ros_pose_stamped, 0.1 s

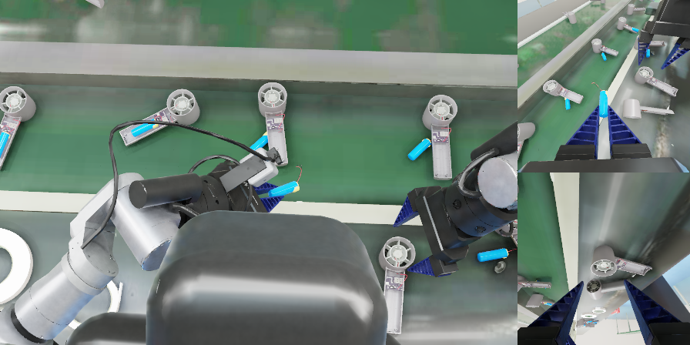R 289 -257 93, -9 32 -94, -96 -28 0, 76. L 352 -36 153, 40 -66 -63, -86 -52 0, 16. Camera 7 -23 1143, 36 2 -93, 5 -100 0
right_pose: {position: {x: 0.2892, y: -0.2571, z: 0.0931}, orientation: {x: -0.788, y: 0.593, z: 0.134, w: 0.103}}
right_gripper: {position: 0.0759}
left_pose: {position: {x: 0.3518, y: -0.0360, z: 0.1528}, orientation: {x: 0.787, y: -0.444, z: 0.373, w: 0.212}}
left_gripper: {position: 0.0164}

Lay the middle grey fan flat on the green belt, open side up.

right_pose: {position: {x: 0.2896, y: -0.2570, z: 0.0705}, orientation: {x: -0.789, y: 0.591, z: 0.135, w: 0.103}}
right_gripper: {position: 0.0767}
left_gripper: {position: 0.0000}
